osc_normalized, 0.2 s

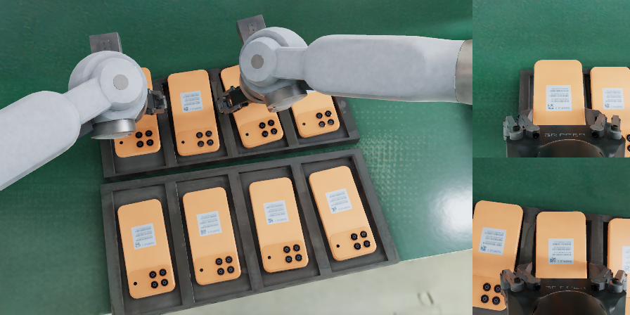R 548 -56 26, 25 3 -97, 14 -99 0, 86. L 544 156 76, 34 1 -94, 2 -100 0, 77. Camera 101 43 1022, 33 -5 -94, -16 -99 0

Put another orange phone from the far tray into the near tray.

[-0.001, 0.000, -0.003, 0.000, 0.000, 0.000, -0.60, 0.000, 0.000, 0.000, 0.000, 0.000, 0.000, 0.29]
